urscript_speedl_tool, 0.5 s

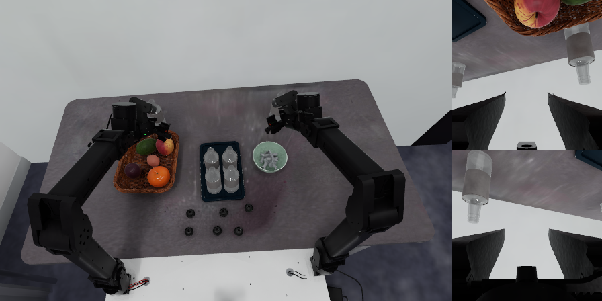R 162 726 573, -40 62 67, -86 1 -52, 54. L -231 727 547, 35 62 70, -89 -1 45, 55. Camera 920, -1 86 51, 100 1 0

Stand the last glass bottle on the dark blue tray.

speedl(in_tool([-0.019, -0.114, 0.039, 0.19, -0.01, 0.15]), a=5) # right
rq_move(94) # right
speedl(in_tool([-0.014, 0.119, 0.034, -0.18, 0.00, -0.15]), a=5) # left
rq_move(95) # left
